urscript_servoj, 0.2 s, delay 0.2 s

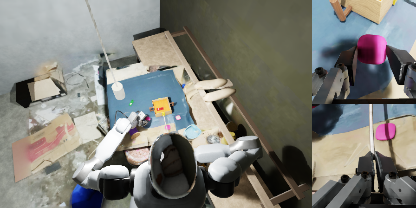R joints -18 43 -75 120 80 17 58, 374 -45 77, 70 28 -66, 15 -96 -25, 6. L joints 47 -49 4 -100 -26 41 20, 505 115 73, 47 -49 -73, -71 -70 1, 39. Camera -86 40 1342, 50 0 -87, -3 -100 -2
servoj([-0.3161, 0.7520, -1.3023, 2.0994, 1.3911, 0.2985, 1.0123]) # right
rq_move(239) # right
servoj([0.8277, -0.8579, 0.0666, -1.7445, -0.4453, 0.7220, 0.3517]) # left
rq_move(154) # left

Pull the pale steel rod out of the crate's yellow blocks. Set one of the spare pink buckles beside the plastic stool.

servoj([-0.3170, 0.7513, -1.3009, 2.1001, 1.3899, 0.2999, 1.0123]) # right
rq_move(255) # right
servoj([0.8475, -0.8353, 0.0899, -1.7833, -0.4806, 0.7220, 0.2896]) # left
rq_move(255) # left
